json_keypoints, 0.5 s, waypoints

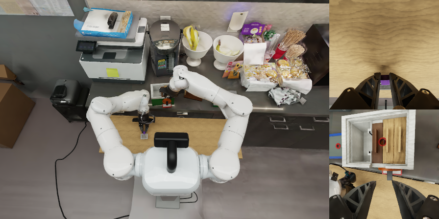R 467 22 132, 15 26 -95, 12 -96 -24, 25. L 310 178 -54, -50 1 -86, -1 -100 0, 14. Camera -162 16 1101, 49 2 -87, 3 -100 -1
{"right": {"points": [449.4, -9.6, 246.7, 464.7, 43.1, 137.6, 470.2, -0.1, 126.8]}, "left": {"points": [370.3, 176.7, 49.8, 309.8, 160.8, -54.0, 310.2, 194.5, -53.9]}}

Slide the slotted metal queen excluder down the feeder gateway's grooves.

{"right": {"points": [449.1, -9.2, 246.7, 464.8, 43.6, 137.7, 470.4, -0.3, 126.8]}, "left": {"points": [375.5, 198.3, 96.2, 324.6, 165.6, -7.9, 314.0, 182.5, -6.1]}}
